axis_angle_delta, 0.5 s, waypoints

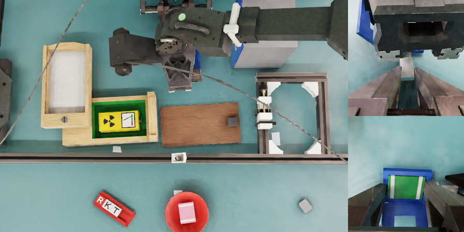R 94 17 16, 1 -2 -100, 100 9 1, 39. L 149 21 13, -85 -3 -53, -3 100 -1, 13. Camera -162 14 804, 18 1 -98, 1 -100 -1

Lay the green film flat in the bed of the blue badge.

right position: 0.0 0.0 1.2; rotation: 0.80 -0.60 -0.08 0.6; gripper: 5.4
left position: 0.5 0.5 -0.5; rotation: 0.90 -0.39 -0.22 0.8; gripper: 0.0
